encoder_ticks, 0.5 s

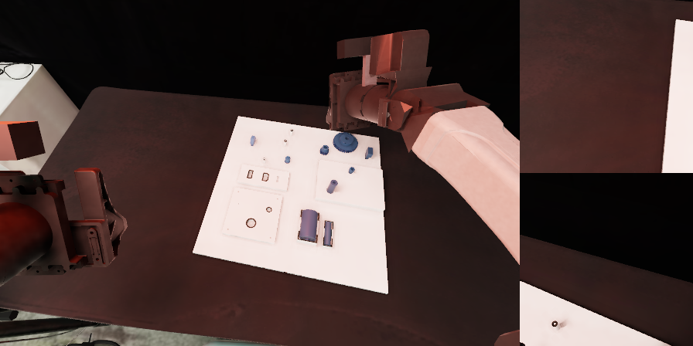R joints 11 135 125 -28 -1 -1, 612 -128 127, 78 17 -61, 21 -98 0, 33. L joints 0 72 70 -41 -1 -1, 335 252 213, 74 2 -67, 2 -100 0, 73. Camera 225 38 528, 53 0 -85, 1 -100 1
2177,3582,3473,1731,2035,2041,33,2049,2862,2847,1585,2036,2036,73

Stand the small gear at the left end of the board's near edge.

2175,3603,3355,1850,2036,2038,32,2049,2862,2847,1585,2036,2036,73
